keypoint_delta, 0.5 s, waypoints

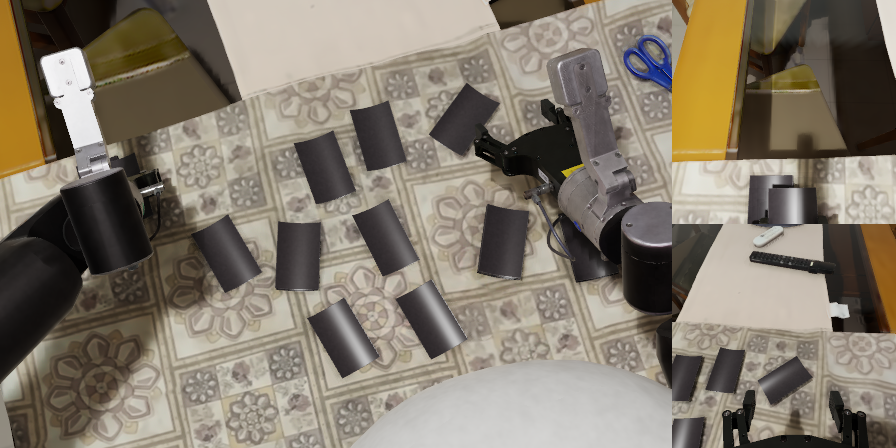R 192 944 412, -32 58 75, 93 2 37, 69. L -243 1036 375, -16 87 46, 94 0 34, 48. Camera 1080, 0 95 30, 100 0 0

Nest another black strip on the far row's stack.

L480505497491500497512500506
